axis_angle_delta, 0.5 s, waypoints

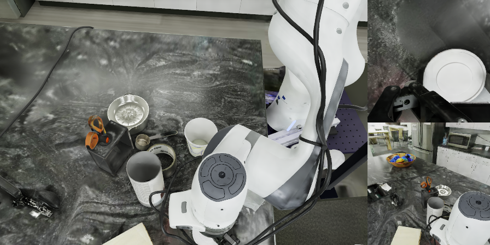R 354 428 4, -2 1 -100, -65 76 2, 78. Camera 426 573 722, -4 -55 -83, -100 7 0

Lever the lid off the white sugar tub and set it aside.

position: -0.4 -0.4 -0.1; rotation: -0.50 -0.82 -0.28 0.9; gripper: 8.8
